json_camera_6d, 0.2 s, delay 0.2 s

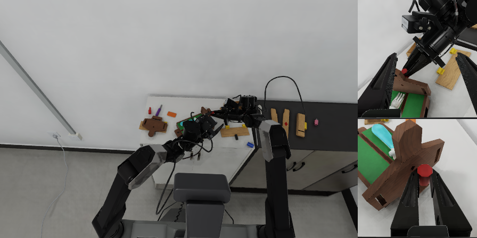R 182 -28 1038, -89 -9 44, 34 -78 52, 15. L 161 1 874, 71 -51 49, 65 75 -15, 69. Camera 927, 0 -56 -83
{"right": {"position": [0.182, -0.028, 1.038], "rotation": [-0.303, -0.614, -0.729, 0.336, -0.785, 0.521], "gripper": 0.015}, "left": {"position": [0.161, 0.001, 0.874], "rotation": [0.286, -0.424, -0.859, 0.647, 0.747, -0.153], "gripper": 0.069}}

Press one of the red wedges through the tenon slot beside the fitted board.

{"right": {"position": [0.179, -0.020, 1.049], "rotation": [-0.314, -0.612, -0.726, 0.327, -0.788, 0.522], "gripper": 0.000}, "left": {"position": [0.161, 0.001, 0.874], "rotation": [0.288, -0.425, -0.858, 0.646, 0.747, -0.154], "gripper": 0.070}}
